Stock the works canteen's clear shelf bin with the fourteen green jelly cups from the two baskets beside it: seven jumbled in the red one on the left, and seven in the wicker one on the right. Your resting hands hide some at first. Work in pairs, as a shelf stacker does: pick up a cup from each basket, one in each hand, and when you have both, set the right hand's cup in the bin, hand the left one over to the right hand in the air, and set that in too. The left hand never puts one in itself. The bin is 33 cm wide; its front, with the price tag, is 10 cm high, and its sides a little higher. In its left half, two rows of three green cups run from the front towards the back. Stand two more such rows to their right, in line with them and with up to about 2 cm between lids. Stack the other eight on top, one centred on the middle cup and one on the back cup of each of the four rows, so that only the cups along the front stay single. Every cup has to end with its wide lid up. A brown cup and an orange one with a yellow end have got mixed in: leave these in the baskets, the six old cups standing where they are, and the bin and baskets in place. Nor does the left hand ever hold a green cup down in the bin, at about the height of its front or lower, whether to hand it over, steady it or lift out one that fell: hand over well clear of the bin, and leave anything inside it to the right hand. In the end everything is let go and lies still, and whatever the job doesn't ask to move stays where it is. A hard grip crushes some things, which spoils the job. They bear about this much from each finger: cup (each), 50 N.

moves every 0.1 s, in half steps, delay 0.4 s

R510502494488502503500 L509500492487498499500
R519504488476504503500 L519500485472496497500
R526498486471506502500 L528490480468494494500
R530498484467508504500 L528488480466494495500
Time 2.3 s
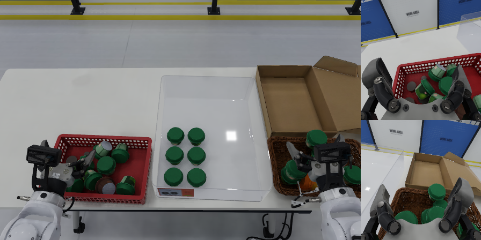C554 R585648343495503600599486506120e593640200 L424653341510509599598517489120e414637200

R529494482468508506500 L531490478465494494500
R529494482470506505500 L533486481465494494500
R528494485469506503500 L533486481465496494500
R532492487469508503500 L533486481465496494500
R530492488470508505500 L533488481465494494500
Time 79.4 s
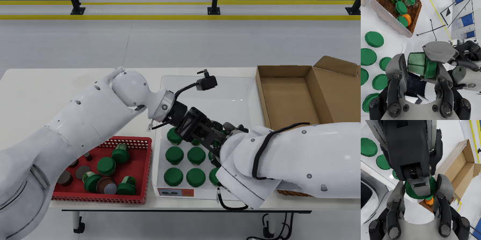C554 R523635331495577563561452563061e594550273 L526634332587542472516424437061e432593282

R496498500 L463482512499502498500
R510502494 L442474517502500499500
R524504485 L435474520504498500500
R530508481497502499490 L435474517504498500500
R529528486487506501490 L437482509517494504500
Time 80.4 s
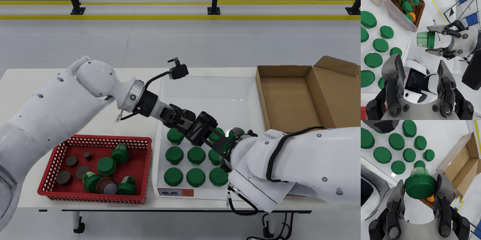C554 R530641328497583555564459565061e598553272 L504628336586547482521434428067e415589278

R527552502464518504490e500544512 L443500491538494507500
R526554500464520506490 L441500490538492504500
R527554502465520505490 L441498490537492503500
R526554500466518503490 L444500490534494502500
R523548499471516502490 L451500491530494502500
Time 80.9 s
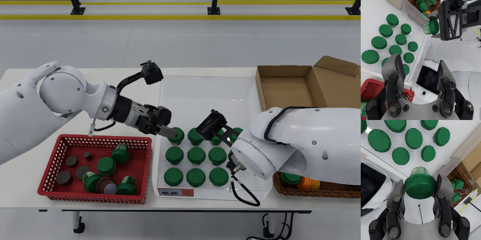C554 R536651328501595533573477565060e598559274 L492628336584555501529457415067e398586268

R517536501478512502490 L464500492523496502500
R510532501487506501490 L474500493517498501500e479510466
R504530500494504502490 L481500496512498500500e486510474
R502528496 L483500496509498499500
R502522496 L487498499507498500500
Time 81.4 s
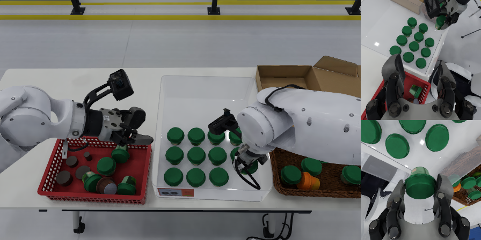C554 R542663328501600506582496557060e596567277 L478628335582553522536484408067e385585255

R502520496496500500490 L487500499507498500500
R501518497 L488500500507500500500
R502518496 L487502499506500501500
R502518496 L489500498506500501500
R501516497497502499490 L492500498506500501500
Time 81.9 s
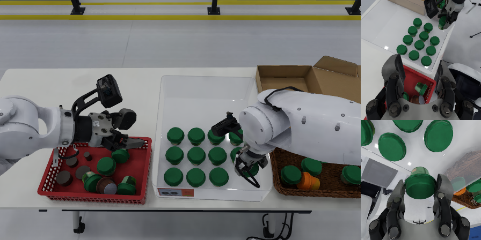C554 R543668328500600503583498556060e595571278 L474628334581551528537492408067e382586250

R501510497e500514500
R501504497e503512498
hold
hold
hold
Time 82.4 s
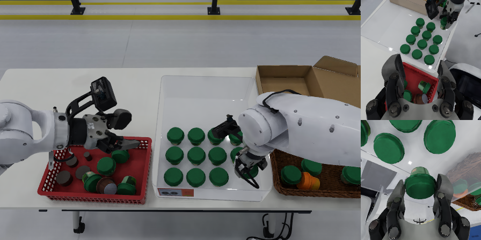C554 R544671328501600502583498555060e594572278 L472628334581550531538496407067e381586248

hold
R499520498 L486514500508500502500
R497538499498500497490 L468526499519500504500
R496554498 L456540495523502507500
R496552500498498497490 L460540492521502508500
R500546500 L465536494518502505500
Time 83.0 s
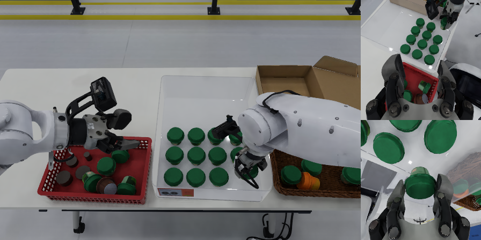C554 R544672328501600502584499555060e593575279 L471628334581550532538500407067e380586246

R498530501 L477524493512500504500
R502520499 L479522497508500505500
R500514500 L483518496508502505500
R498512501 L482520497507502503500
R498510501 L483518499507502503500
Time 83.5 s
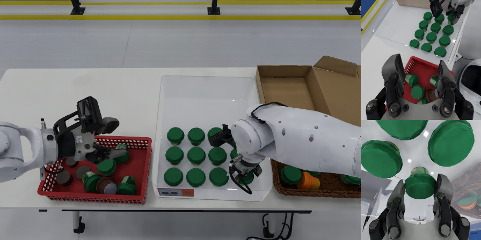C554 R543684328503600500583498555060e589580280 L462636334578547541536520409067e377586240

R498510501 L484516501505500504500
R500510500 L486514500504500502500
R498510501 L486514500504502502500
R498508501 L486514500505502504500
R497506499 L490510499
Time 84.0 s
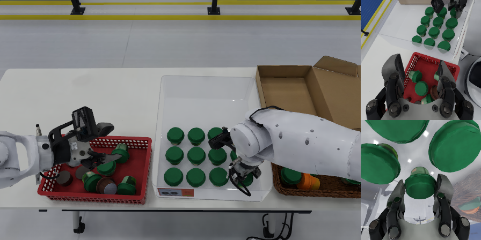C554 R543686328503600500583498555060e589582280 L459639333578546542533526409067e377586239

R499506498 L494506499
R499506498 L496504500
R499506498 L497504502
R500506496 L498504501
R500506496 L498504501
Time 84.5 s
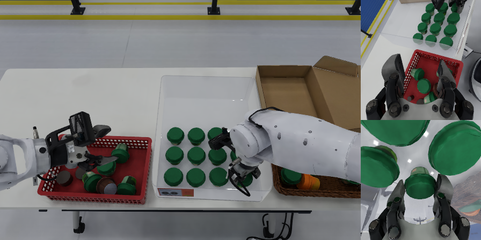C554 R543687328503600500583498555060e588583280 L457641333578546543532530410067e377586238

R500506496
R500506496
R500506496
R500506496
R500504496499500498514 L485510498502508506493
R500504496499500498507 L469522496505516511493
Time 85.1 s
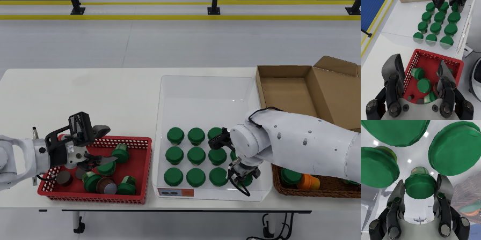C554 R543687329503600500583497555060e588583280 L456641333578546543532529410067e377587238

R501484497 L451530500505522516491
R500460500 L445536499506528517494
R499434506 L446530504506524517500
R496422505 L452528502505522516500
R496424505 L461522501506518513500
R495426503504496502500 L462524500503516512500
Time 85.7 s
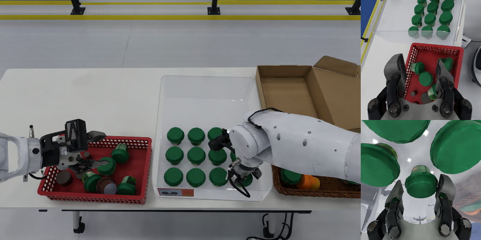C554 R543683328504600499583497555068e589580280 L447648331579554530510536407057e378587241

R495424503507494503500 L461522499503518512500
R498418504509496504500 L461522501506520513500
R498444504506498501500 L475514502503512508500
R502446503508496502500 L475514502503510508500
R506436501512496504500 L468520499505516511500
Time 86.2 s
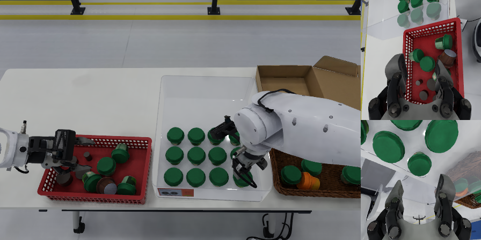C554 R543667328503600501582497557068e594572278 L439654330576562519491539409056e380588245

R506418506515496505500 L461524501506520513500e514486529
R500446504509498504500 L478514502503512508500e509486522
R523460507509500504500 L472514501502510511500
R549462507513504506500 L467520497505516511500
R561452511516506506500 L461524499506520513500
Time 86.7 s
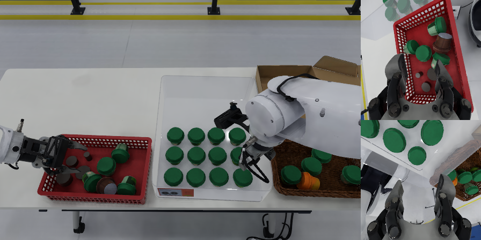C554 R544651328500600510581494558068e602564273 L430659330572569510472541413056e383587250

R534468505509502504500 L475514502503512508500
R536480505509504504500 L473516503503510508500
R555484508513508506500 L464524499505516511500
R573482511514514508500 L453530497504518514500
R541488505508508505500 L471516499503510508500
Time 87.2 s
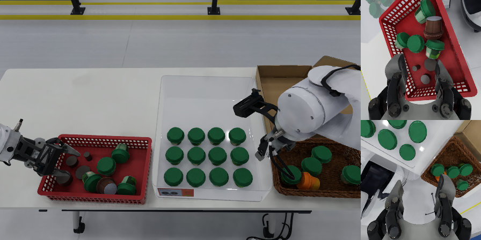C554 R554643330496598519583492555068e612561264 L423664330567575503458541419056e386586256

R542492507508510505500 L494522502
R556494510511516507500 L507534500
R570494510513520506500e542528450 L510542496498502501500
R566496508513520506500e536530451 L505524497
R565500506513524509500 L502508499
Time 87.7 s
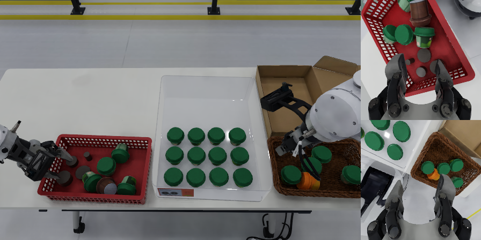C554 R568641332494596529588492546068e622563254 L417670329561579499448539424056e389588259

R552502507509520506500
R554504506510524505500
R565508509513530506500
R547508503508520505500
R540514503507520503500
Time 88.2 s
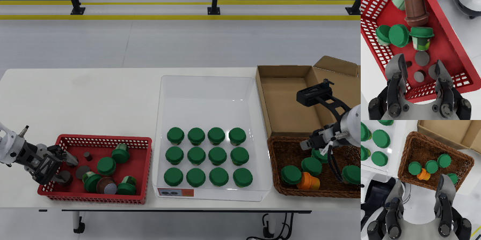C554 R585640334495592540596493527068e629567244 L418674329561579498447539424056e390590260

R552518507510530505500
R557532504510536505500
R550538504510536505500
R534554502510536505500
R523566499511538502500
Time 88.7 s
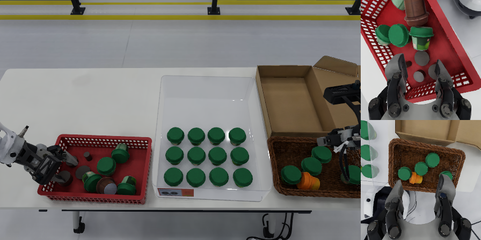C554 R597643336501588548600495506068e632571239 L418674329561579498447539425056e390590260

R508572497507530500500
R498568497503518501500e491534520
R500558500503514501500e492534514
R500544500504512502500
R499532506501506502500
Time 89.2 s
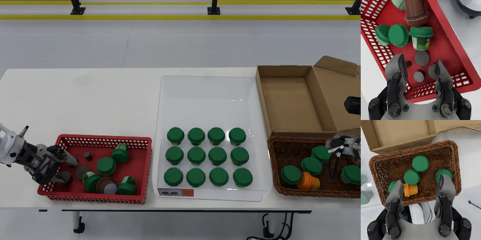C554 R605658337516582555596500473068e632576238 L418674329561579498447539425056e390590260

R504524510 Le500490504
R503520512 Le500490504
R504516510
R501514509
R501512509
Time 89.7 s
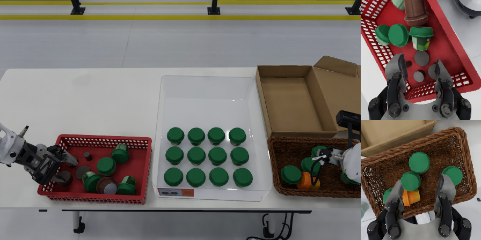C554 R606667338518582555594501467068e630581241 L418674329561579498447539424056e391590260

R501512509
R503512508500502500500
R502508506
R499504503
hold
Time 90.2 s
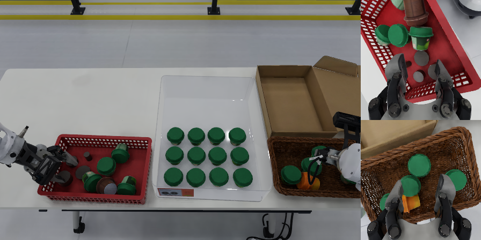C554 R606671340519582554594501467068e629583244 L418674329561579498447539425056e391589261

hold
R499498503
R499498503
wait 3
R502512511502500499509 L514512500507498507500
R506526520501500497509 L529526498512496516500
R507534522499500498507 L540528492509498511500
R510532520 L535528492504498507500
R510530515 L523526495504498507500
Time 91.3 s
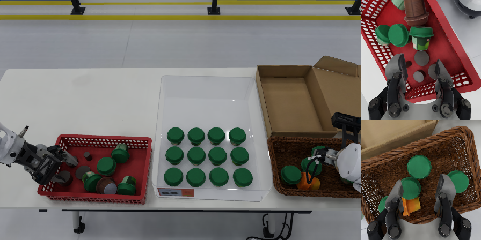C554 R607672341519581555594501466070e628584246 L418676330558581501447539425056e390589260

R507524512 L519520497503498505500
R504516507 L512512497
R505512504 L510510496
R503510505 L509512499
R502512506 L510514501
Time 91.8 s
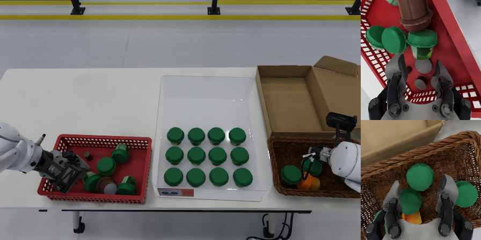C554 R608680346520581555594500466076e625587250 L425682329551586507445539426056e387589257

R502512506 L508514502
R503512505 L507514500
R503508505 L506510498
R501504502 L503504501
hold
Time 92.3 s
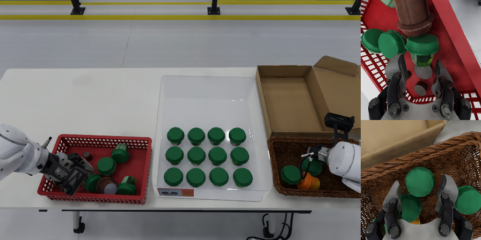C554 R609682347520581555594500466076e624588252 L427685329551586507445539426056e388590257

hold
hold
hold
hold
hold
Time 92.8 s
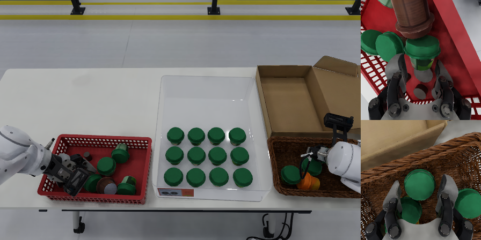C554 R609683348520581555594500466076e623589252 L428686329551586507446539426056e389591258

R500500500499500498493 L499500498500500500493
R500500500499500498493 L500500500500500500493
R500498500500500500486 L500500500500500500486
R501498502502500499486 L500498500500500500486
R501498502502500499486 L500498500500500500486
R500498500500500500486 L500498500500500500493
R500478500500500500486 L494480499500500500493
R500458500500500500493 L488460500500500500493
R496422505502500499493 L491430501500498496490
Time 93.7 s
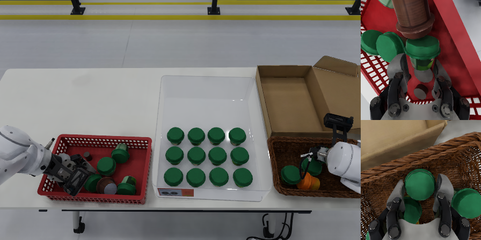C554 R609683348520581555594499466060e623588252 L428686329551586507446539426049e388590258

R492398505502498499493 L498412501496494490490
R473404510503496501490 L512426500493490485490
R460424511503494501490 L521450499491488482490
R452438509501492502490 L523464495491488482490
R468456509 L513476499495492489490
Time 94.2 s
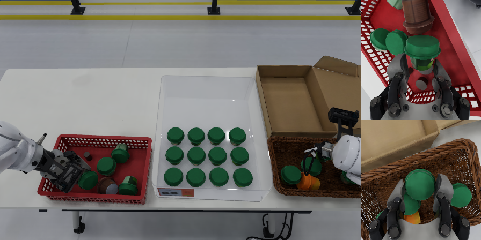C554 R609671347521582554594498466060e625584251 L426675328553584506448538423049e386587255

R460464511502492499490 L514478496494492487490
R445466511502488499490 L520474494489488483490
R429460514502484499490 L520470494488486481490
R454472510500490500490 L513480499495492489490
R453480511500490500490 L512482497495492489490
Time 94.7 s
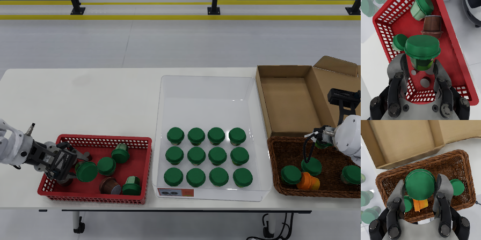C554 R598656350517582555596499472060e625578251 L431665328565576507463539416049e383584252

R441484511500488500490 L518474495490488485490
R426482514503484501490 L520470494489488483490
R450486510503490501490 L514480496494492487490
R450490510500490500490 L514482496493492488490
R438490513500488500490 L516476495490488485490
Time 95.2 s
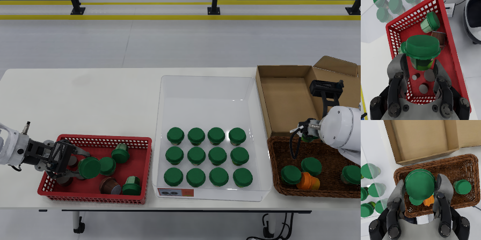C554 R585651352512582556598499481060e623576255 L434659327573568508475537410049e382585250

R425488517503484501490 L521470496491488482490
R453492511503490501490 L514482496493492488490e496486498
R453494511500490500490 L514480496493492488490e496484498
R439496512500488500490 L516476495491490486490
R424494515502484499490 L519472493489488483490
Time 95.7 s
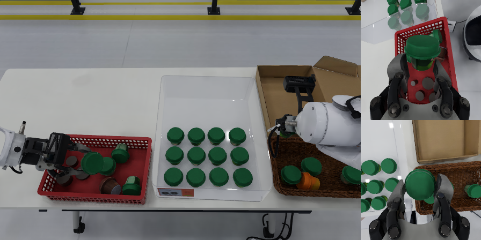C554 R569649354505582558600499493060e617575262 L439653327581558511489533406049e381584248

R453496511502490499490 L513482494493492488490
R453498511500490500490 L513480494493492488490
R442498513500488500490 L518474495492488484490
R423498513501486502490 L520470494491488482490
R452500509501490502490 L513482494493492488490
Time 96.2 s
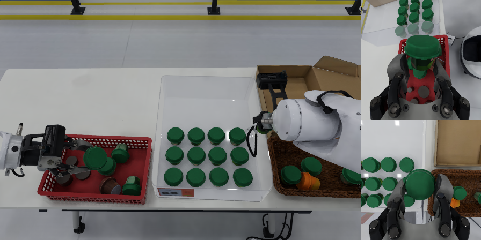C554 R554648356499581558600499504060e610574269 L443646326586548514502526403049e379583245

R452502509500490500490 L514480496493492488490
R442502513500488500490 L518474495490490485490e495486492
R423502513500484500490 L522470493491488482490e494484490
R454500510500492500490 L513482494494492490490
R453500511500492500490e469514515 L514482491493492488490
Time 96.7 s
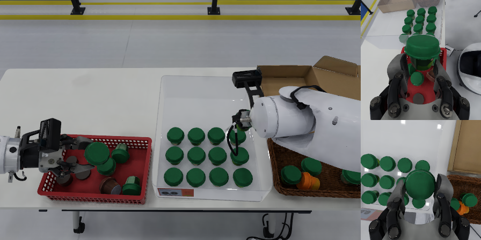C554 R539648359492581558599499515060e602575274 L447640325590538520514518403049e378582242

R441504511500488500490e461516517 L518474495490490485490
R422504511501486502490 L520474494489488483490
R452502509500492500490 L515484493493492488490
R453502511500492500490 L512486493493492488490
R440504514500490500490 L516480495491490486490
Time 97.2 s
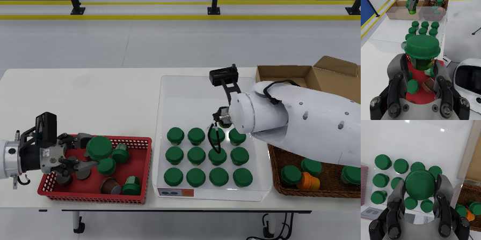C554 R523648361486581556597499526060e593576279 L451633325593527526525508404049e376580240

R425506512500486500490 L517476494490490485490
R454506510500492500490 L513484494494494490490
R457510511500496500490 L506498494
R449514513500496500490 L501502497
R442516509
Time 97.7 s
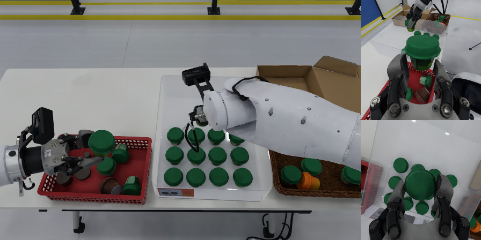C554 R508649363481581555594499535060e582577282 L454628324593519532533499406049e375580237

R459512510500498500490e459524502
R475508506e477520501
R481514503
R486520504
R488520503
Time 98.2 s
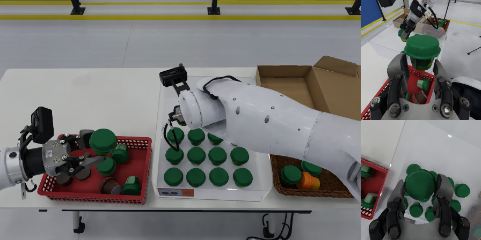C554 R496652366479581554592498539060e571580284 L455628323593518533534497406049e375579236

R492516503
R493514504500498500490
R492514503
R493514504
R492514503
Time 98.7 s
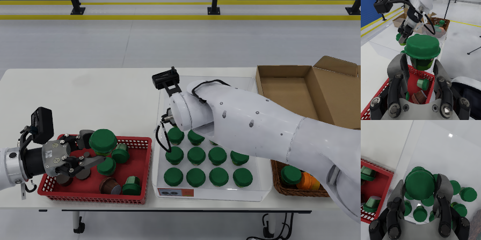C554 R493655366479581554592499538060e566583284 L454628323593518533534497406049e375579236

R497510502
R501506502
hold
hold
hold
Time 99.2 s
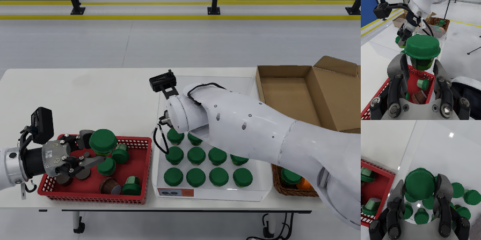C554 R491658366478582553592499540060e564585284 L454628323593518533534497406049e375579236

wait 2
R499518503503500501490
R499534506
R498548501501500502490
R498542501
R500536500
R498526501
R500520500
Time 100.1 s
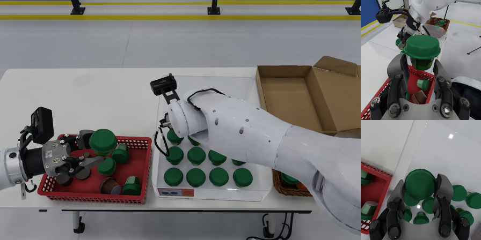C554 R491663368477580555592499540060e563588283 L454628323593518533534497406049e375579236

R500518500
R500516500
R497516499
R500514500
R499514498
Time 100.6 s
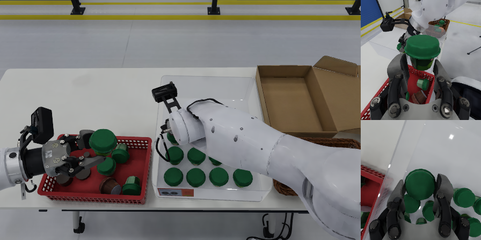C554 R491670368477580555592499539060e560592282 L454628323593518533534497406049e375579236

R500510500
R501508497
R501508494
R501508494
R501508494
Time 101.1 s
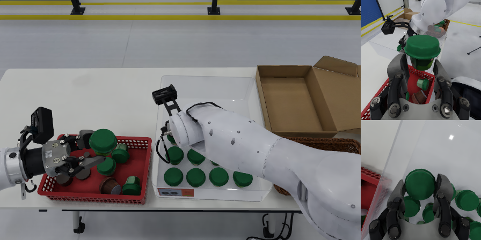C554 R491672368477580556592499539060e559594282 L454628323593518533534497406049e375579236

R501508494
R501508494
R501508494
R501508494498500501514
R501508494498500501507
R502488492498500501505
R500462493
R506436491
R509426485
